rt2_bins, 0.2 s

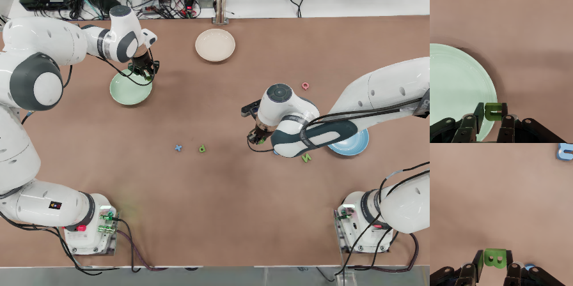R 278 -148 73, -3 0 -100, 46 -89 -2, 30. L 587 337 76, -1 0 -100, 8 -100 0, 23. Camera -89 30 1057, 34 1 -94, -1 -100 -1

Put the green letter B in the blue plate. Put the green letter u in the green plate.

0 137 84 127 128 127 128 255 134 168 124 128 128 128 254
